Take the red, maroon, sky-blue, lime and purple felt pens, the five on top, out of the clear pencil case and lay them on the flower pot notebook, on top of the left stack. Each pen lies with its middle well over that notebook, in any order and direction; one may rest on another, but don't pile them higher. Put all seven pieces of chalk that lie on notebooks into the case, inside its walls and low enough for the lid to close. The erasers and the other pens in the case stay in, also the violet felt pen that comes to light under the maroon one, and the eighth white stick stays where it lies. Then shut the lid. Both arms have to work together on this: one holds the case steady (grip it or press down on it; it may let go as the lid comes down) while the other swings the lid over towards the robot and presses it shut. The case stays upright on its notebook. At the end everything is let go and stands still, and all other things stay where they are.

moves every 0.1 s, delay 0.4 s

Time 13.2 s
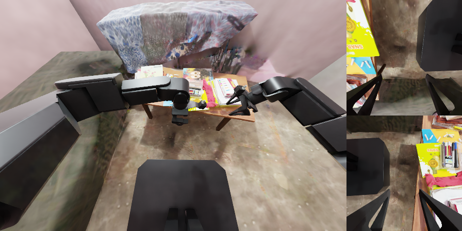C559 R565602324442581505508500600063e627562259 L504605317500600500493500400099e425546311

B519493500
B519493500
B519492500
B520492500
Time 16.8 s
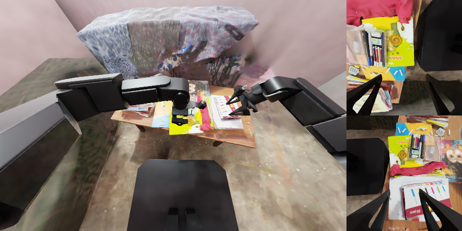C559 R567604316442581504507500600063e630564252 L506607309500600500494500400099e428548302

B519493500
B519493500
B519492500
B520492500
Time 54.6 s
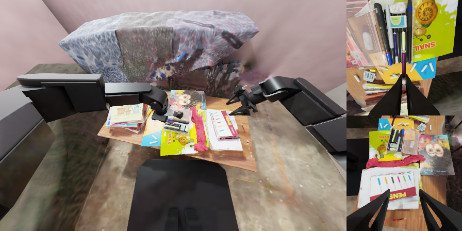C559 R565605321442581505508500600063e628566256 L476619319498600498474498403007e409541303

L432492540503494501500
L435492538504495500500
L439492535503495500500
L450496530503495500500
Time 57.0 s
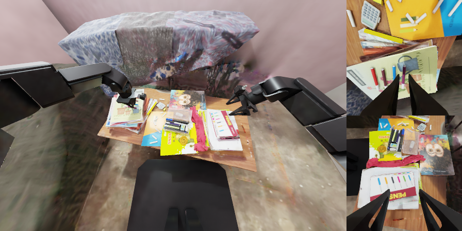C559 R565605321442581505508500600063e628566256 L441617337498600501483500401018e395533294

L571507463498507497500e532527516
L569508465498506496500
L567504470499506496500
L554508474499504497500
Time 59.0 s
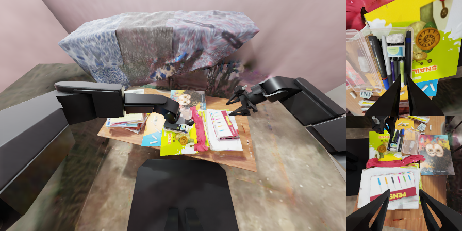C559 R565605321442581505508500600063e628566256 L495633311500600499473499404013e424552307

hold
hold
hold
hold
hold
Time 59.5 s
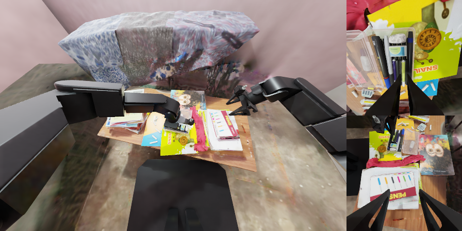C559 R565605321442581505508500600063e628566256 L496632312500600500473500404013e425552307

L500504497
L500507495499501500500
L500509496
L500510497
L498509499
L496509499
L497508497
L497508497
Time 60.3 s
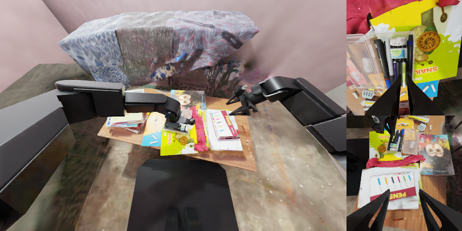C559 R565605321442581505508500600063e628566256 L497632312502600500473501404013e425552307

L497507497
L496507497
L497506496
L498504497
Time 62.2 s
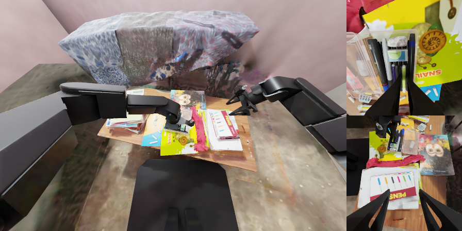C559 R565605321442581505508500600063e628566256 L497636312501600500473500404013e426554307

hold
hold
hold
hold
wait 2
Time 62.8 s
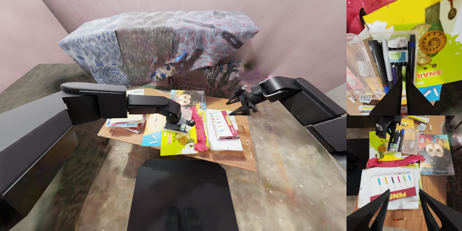C559 R565605321442581505508500600063e628566256 L497636312501600500473500404006e427554307

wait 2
L500499501
L500497503
L500494506
L501492507
L501487509
L502482508
L499472509
L498462510502501498500
L483452514503500497500
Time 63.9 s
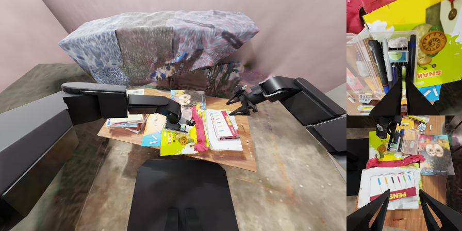C559 R565605321442581505508500600063e628566256 L497636312500600499474499403006e427553307

L468447517503498497500
L450449523503496498500
L449452524504496498500
L445464524504498498500e456460481
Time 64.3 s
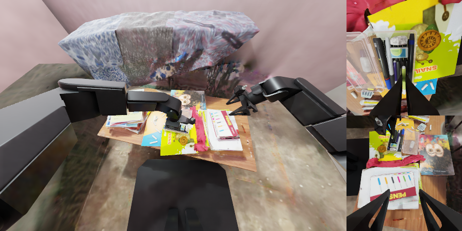C559 R565605321442581505508500600063e628566256 L496628312499600497474497404006e423548307

L442473523503500498500e459466478
L436483525
L433492527503498500500
L434492530503496501500
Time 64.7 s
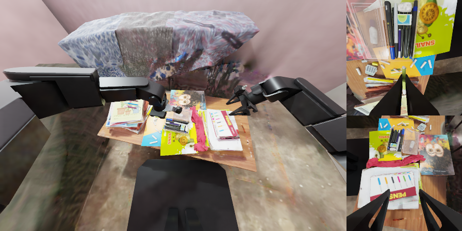C559 R565605321442581505508500600063e628566256 L476615320500600498478498402006e408537303

L437490529503496501500
L451495526504497500500
L461500523504496500500
L478507514503497500500
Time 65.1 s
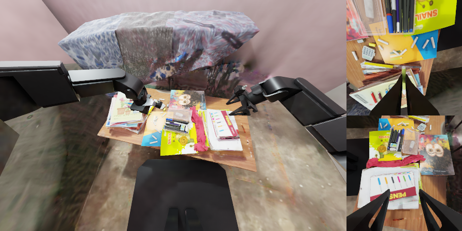C559 R565605321442581505508500600063e628566256 L453615326501600496476496403006e396530296

L489514508e497514495
L496513502e498514496
L500507503
L499497507
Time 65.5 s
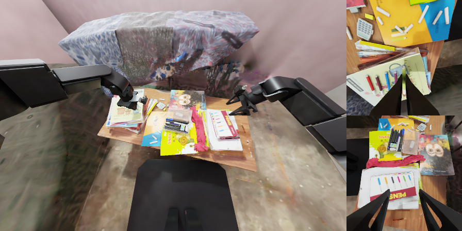C559 R565605321442581505508500600063e628566256 L439616333500600499477499403006e392529292

L499496505
L499494506502500499526
L499493507502500499526
L500485508502500500517
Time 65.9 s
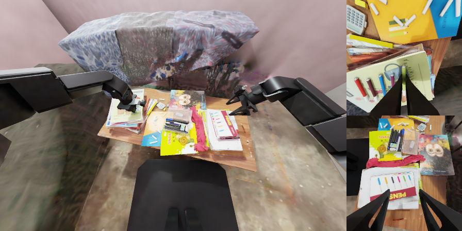C559 R565605321442581505508500600063e628566256 L436622333500600498479498402006e392533291

L501478510
L514477508502491499494
L525477508503482499493
L543483501503472499500
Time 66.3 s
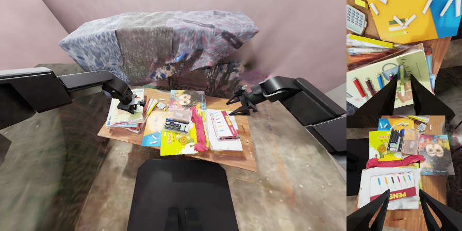C559 R565605321442581505508500600063e628566256 L436622333499600498478498402030e392533291

L563488491502464498500
L569504484501468497500
L568517481500472495500
L549523487500479496500
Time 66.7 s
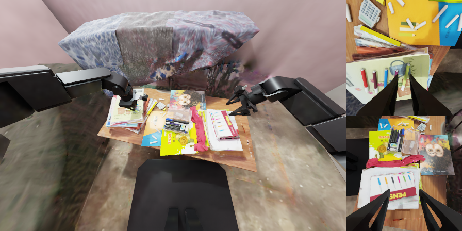C559 R565605321442581505508500600063e628566256 L439618336498600499506499400025e392534292

L536524492501487496500
L518521498501493498500
L510518501
L502511507
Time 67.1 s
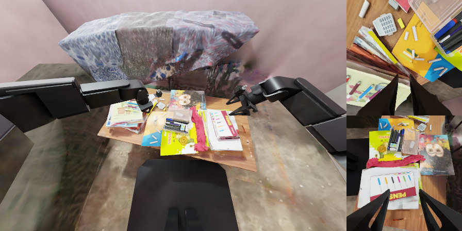C559 R565605321442581505508500600063e628566256 L459624332497600499555501416025e399543295

L499508506
L502505505
L503505504
L502501504
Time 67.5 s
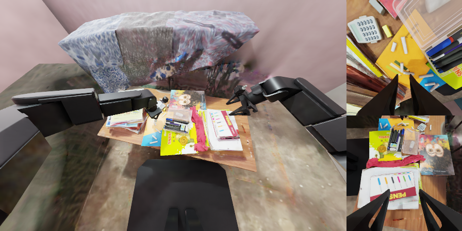C559 R565605321442581505508500600063e628566256 L466635329499600498563499422025e405552296

L501497504
L501495504
L502494504
L502494504
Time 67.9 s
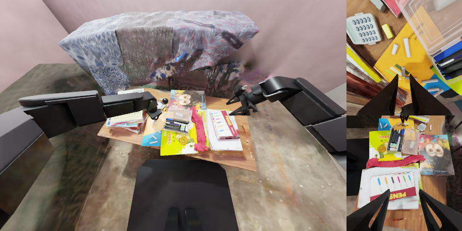C559 R565605321442581505508500600063e628566256 L467639329500600498563499422025e406554296

L502495504
L502495503
L502496502
L501497501
L500498502
L499499502
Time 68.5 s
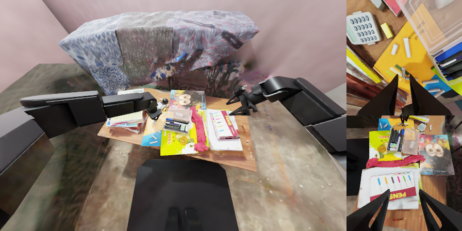C559 R565605321442581505508500600063e628566256 L466638329499600499562499422025e406554296

L499499502
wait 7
L499504497
L497508494500498500500
L498511493
L499512494
L500514493
L499514493
L498513496
L500512496
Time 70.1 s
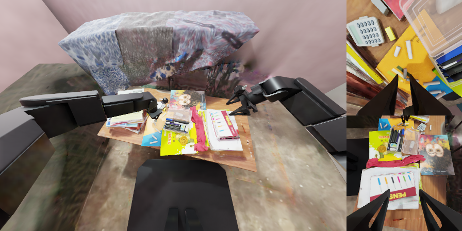C559 R565605321442581505508500600063e628566256 L467639331501600501563500422025e406554296

L502510495499500500474
L502509494499500500474
L501508492498500500488
L501508492
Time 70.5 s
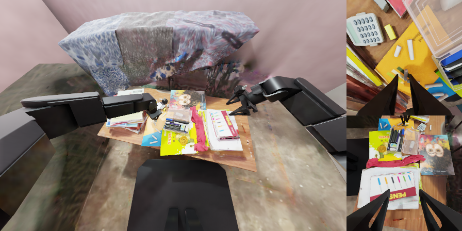C559 R565605321442581505508500600063e628566256 L466640331500600501563501423025e406555296

L501508493
L501507493
L501506494
L501506495
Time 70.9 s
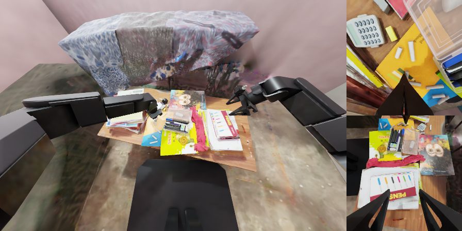C559 R565605321442581505508500600063e628566256 L466641331501600502563501423000e406555296

L501505495
L501505495
L501505495
L501505495
L501505495
L501505495
L500505495
L501505495
L500505495
L501505495
L500505495
L501499496496500503500
L500494497493500506500
L502488502494500507526
L502483507495500507526
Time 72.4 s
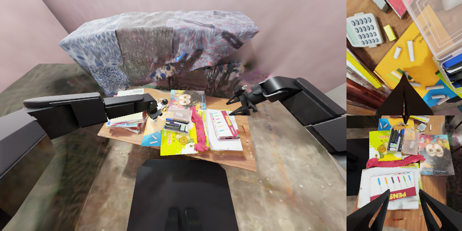C559 R565605321442581505508500600063e628566256 L466641331501600502563501423000e407555296

L503486512499500504520
L503494511e508488511
L501502505e506490508
L499501505
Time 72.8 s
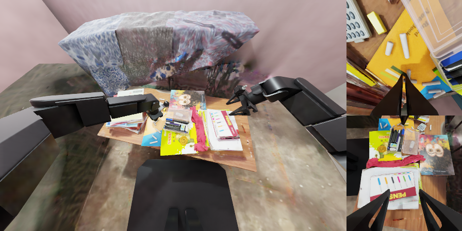C559 R565605321442581505508500600063e628566256 L466641327492599491563499422013e409556297

L501497508
L500495507
L500495506
L500494506
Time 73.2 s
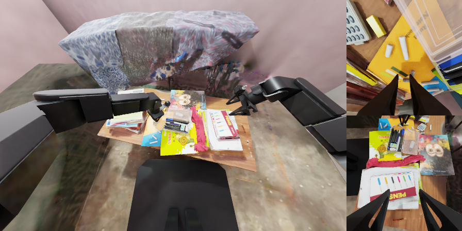C559 R565605321442581505508500600063e628566256 L467642328489599490562499422024e412554300

L500494506
L500494506
L500495505
L500497503
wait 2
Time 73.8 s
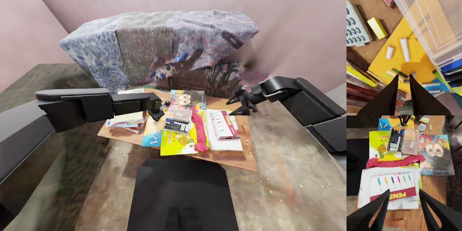C559 R565605321442581505508500600063e628566256 L467641329489599491563500422024e413553301

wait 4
L500495500
L501490501
L506491494
L512495486500499499500
L514500481e503499502
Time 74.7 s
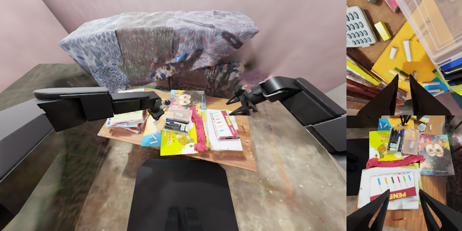C559 R565605321442581505508500600063e628566256 L467640330489599492563500422024e413553301

L511504483e504499503
L505507488
L507504497
L506503497
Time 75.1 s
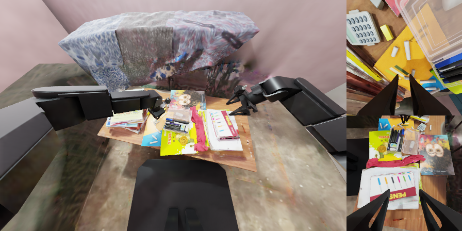C559 R565605321442581505508500600063e628566256 L469638328490599492566501425024e413552301

L503503497
L502502496
L503502496
L503502496
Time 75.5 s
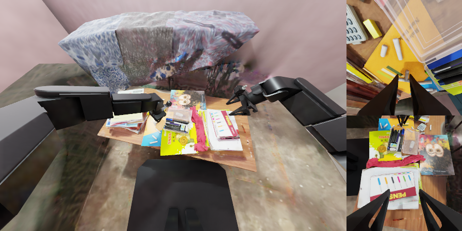C559 R565605321442581505508500600063e628566256 L470640326489599491565501424024e414552302

L502502496
L502502497
L501501498
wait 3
L501503497
L501506494500501500500
L501507493
L501507495
L501505498
L501504500e505497504
L500503499e504496504
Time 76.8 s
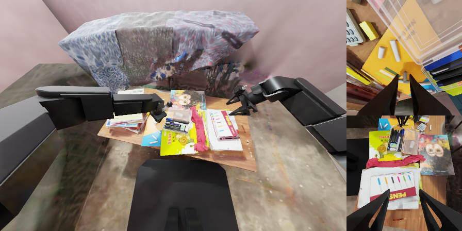C559 R565605321442581505508500600063e628566256 L470641325489599491565500424024e414552302

hold
L500500500 B500500500
B500500500
hold
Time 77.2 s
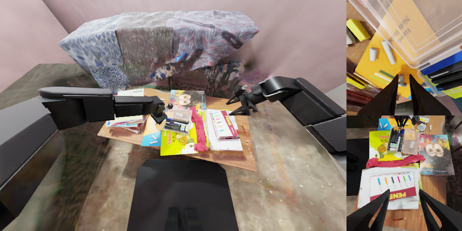C559 R565605321442581505508500600063e628566256 L471643324490599492563500423024e415553302

hold
L501500500500500499475
L501500500500500499475
L500500501500500500488
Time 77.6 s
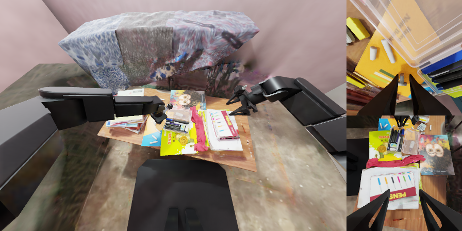C559 R565605321442581505508500600063e628566256 L471643323489599491563500423025e415553302

L499500501500500500493
L500499500500500500493
L501499500501500500493
hold
